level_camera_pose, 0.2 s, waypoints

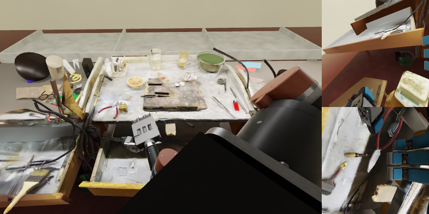R -89 650 428, 18 98 10, -25 15 -96, 22, tips -99 -62 138, -101 -114 137, -62 -109 118, -37 -125 115. L -577 768 -97, -81 40 44, 50 7 86, 144, tips -104 36 147, -157 205 127, -127 221 126, -94 234 127. Base. Head -44 45. Camera 615, 0 70 72, 100 1 0
R478662357518598510475515404022t500500500i500500500m500500500r500500500 L356692226419540544550507586144t500500500i500500500m500500500r500500500 B500500500 E500500

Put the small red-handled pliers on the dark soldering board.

R477654364519598507465514408021t500501500 L356692226419540544550507587144
